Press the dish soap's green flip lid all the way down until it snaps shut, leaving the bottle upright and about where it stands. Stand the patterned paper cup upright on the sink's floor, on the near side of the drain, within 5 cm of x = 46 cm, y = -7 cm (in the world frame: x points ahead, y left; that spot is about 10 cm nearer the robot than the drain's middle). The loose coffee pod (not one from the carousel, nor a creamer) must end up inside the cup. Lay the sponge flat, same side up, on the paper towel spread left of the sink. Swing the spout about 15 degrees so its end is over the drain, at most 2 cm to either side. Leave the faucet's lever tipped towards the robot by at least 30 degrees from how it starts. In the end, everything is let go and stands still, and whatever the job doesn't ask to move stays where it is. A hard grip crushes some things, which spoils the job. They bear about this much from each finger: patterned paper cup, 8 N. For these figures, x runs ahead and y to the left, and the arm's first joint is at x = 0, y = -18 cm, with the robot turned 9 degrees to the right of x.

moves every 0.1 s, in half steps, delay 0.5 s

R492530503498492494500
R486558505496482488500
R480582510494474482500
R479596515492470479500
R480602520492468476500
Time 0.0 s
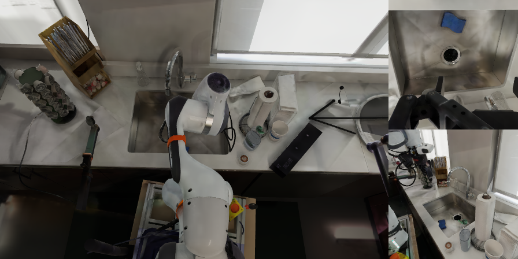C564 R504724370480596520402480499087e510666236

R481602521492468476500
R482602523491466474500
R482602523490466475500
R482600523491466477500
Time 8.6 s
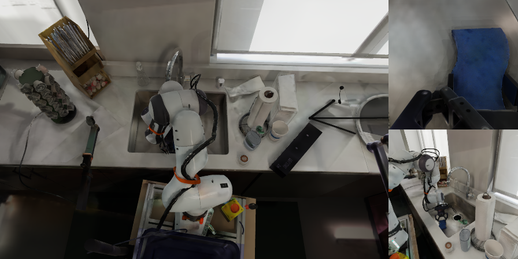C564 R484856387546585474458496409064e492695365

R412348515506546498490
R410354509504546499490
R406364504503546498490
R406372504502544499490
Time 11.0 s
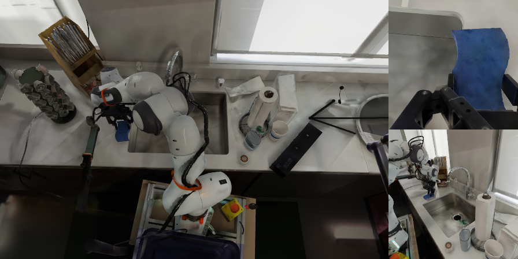C564 R407805394502590456400501498064e480680353

R391470520486534505490
R391476520486536505490
R405500519488530504490
R421518520489522505490
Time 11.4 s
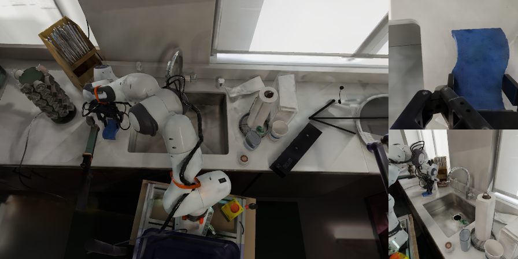C564 R392803395493589454401500516064e475686354

R436528521492516506490
R448528523492512506490
R455522523495510506490
R464508521495508506490
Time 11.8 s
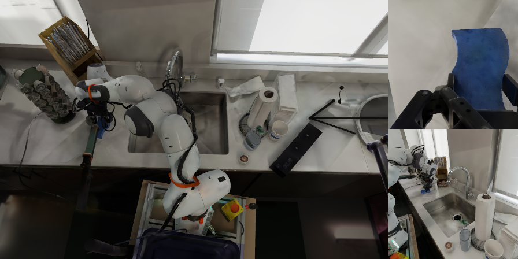C564 R378802396485587454406501533064e470692355

R470502520496504505490
R477496519496502505490
R480496517497502507490
R485498516496502505490
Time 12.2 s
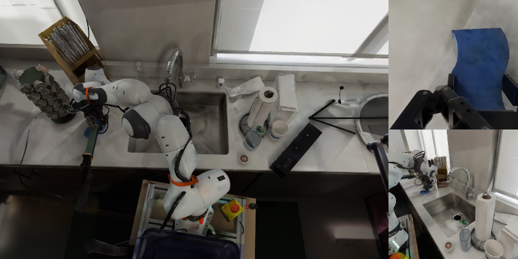C564 R372809397482586453408502540064e467699356

R485500516496500505490
R485500516496500505490
R485494516497500507490
R486488515497500507490
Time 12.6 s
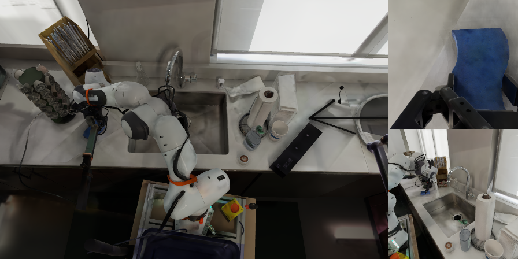C564 R370812397481586453409502541064e465703357

R486484515497500507490
R486482515497500507490
R486482515497500507490
R486482515497500507490
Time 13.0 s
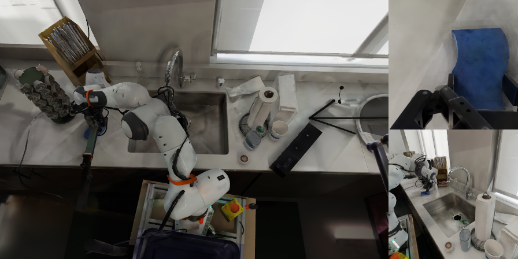C564 R370815397480586453409502542064e465704357

R489484513
R495488506
R500494500
R502496496
R504498495
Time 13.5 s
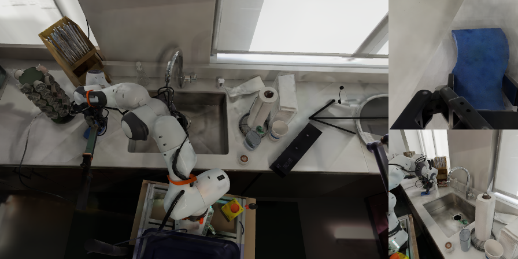C564 R369814398479586453410501543064e465705357

R503500498
hold
hold
R502500499499500498524
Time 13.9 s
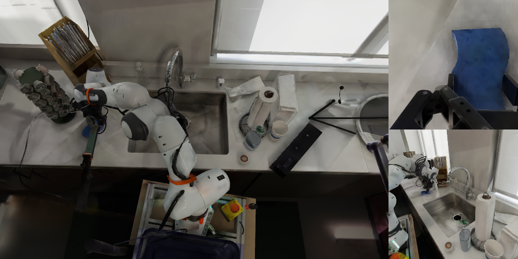C564 R368813399477585453409499542064e465706357

R502500499500500500524
R500500500500500500524
R500500500500500500517
R500500500500500500508
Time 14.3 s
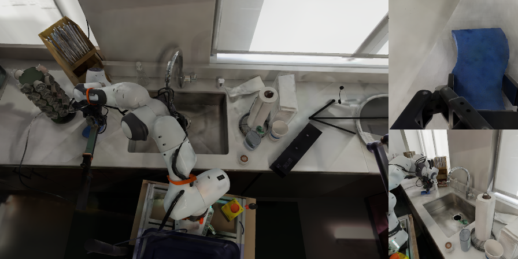C564 R368813399478585452409500542064e464706357

hold
hold
R521464515
R542426531
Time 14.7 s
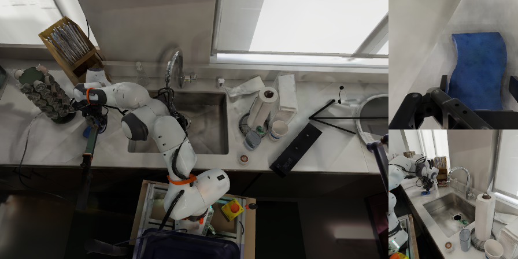C564 R368813399478585452409500541088e464706357

R568396542504500499460
R590376549508498497460
R611376541514496495460
R624384528520494493460
R635396519523494491460
R641404514525492490460
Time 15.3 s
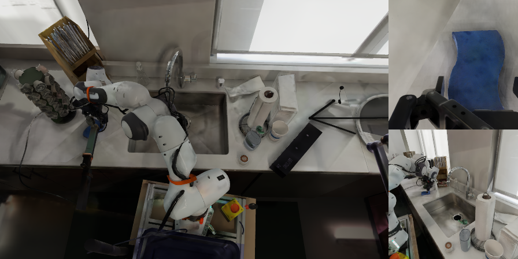C564 R371808403478585453409499542085e466703357

R644408514529492489460
R645412519532492489465
R645414519533494491475
R645416519533494491484
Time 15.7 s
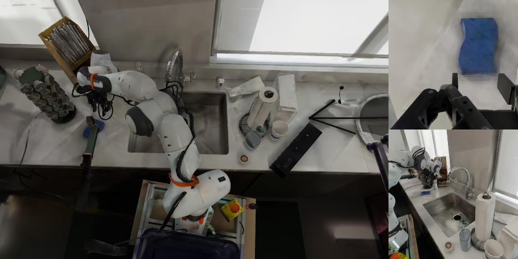C564 R383790412478588458409496540045e474690355

R645418519533494491495
R643418520532492489500
R641420521532492489500
R640422522532492489500
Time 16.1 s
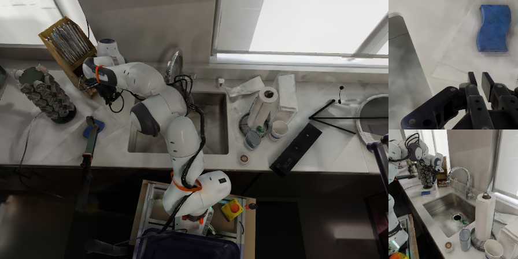C564 R400775419481593468407494537005e482675349

R638424523532494489500
R637426522531494488500
R635426523529494489500
R635428523529494489500
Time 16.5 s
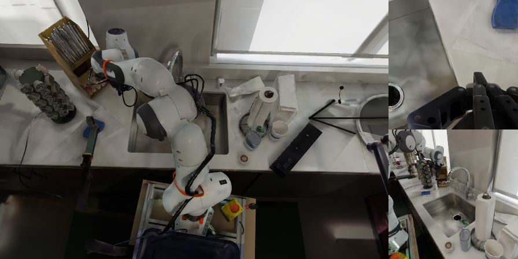C564 R417762425485597481406492534000e490663340

R635428526529494489500
R634430529529492489500
R633430530529492489500
R632432528529492489500
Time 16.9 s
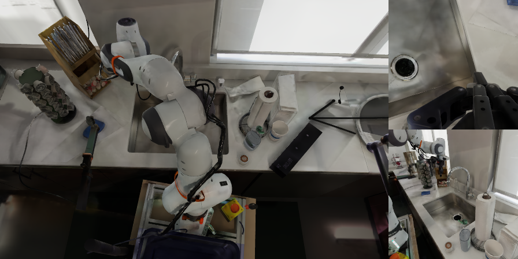C564 R435748432488599493405491531000e496656332

R605450518525494490500
R577470508519496492500
R545492497513496491500
R524506492510496493500
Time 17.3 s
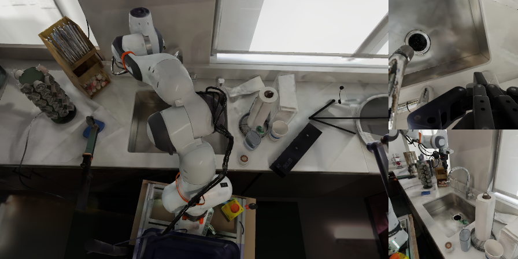C564 R453736438491599504405490528000e501651324

R516514491507496493500
R516514491505496494500
R516512491505498494500
R514512492505498494500
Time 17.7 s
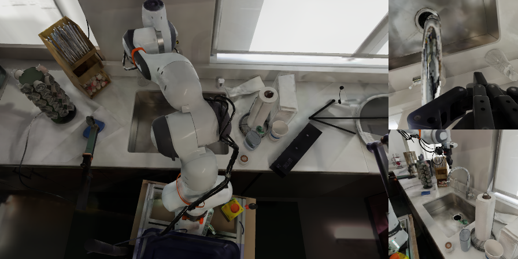C564 R465727442492599512404489526000e504649319

R513510491506498495500
R507508490
R506504491
R503500493
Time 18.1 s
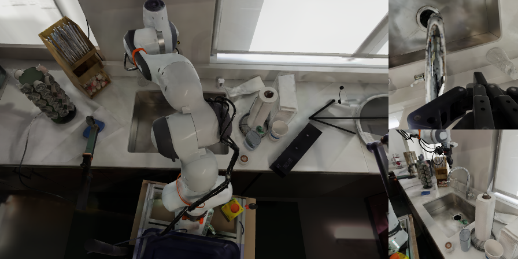C564 R465727442493599513404490525000e504649318

hold
hold
R499502506
R499502506
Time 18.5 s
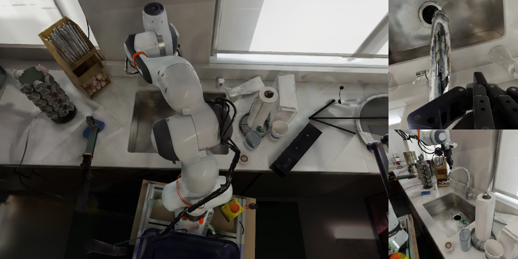C564 R467729441495599516403491524000e504648317

R498502504
R498502504
R496502505
R498502504
